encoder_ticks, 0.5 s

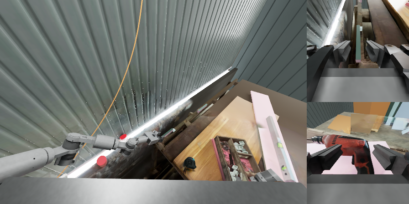R joints 64 -86 -74 -98 -29 106 122, 41 -743 106, -46 -72 -52, -85 53 1, 72. L joints 49 91 0 -55 19 28 -88, 567 -69 57, 50 -58 -64, -76 -65 1, 39. Torso joints 123. Base. Camera 102 1 907, 72 0 -69, 1 -100 1
2771,1071,1205,935,1721,3259,3436,72,2603,3084,2053,1426,2267,2363,1042,39,123,0,0,2048

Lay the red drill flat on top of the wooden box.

2773,1056,1188,973,1710,3228,3465,74,2603,3084,2053,1426,2267,2363,1042,40,123,0,0,2048
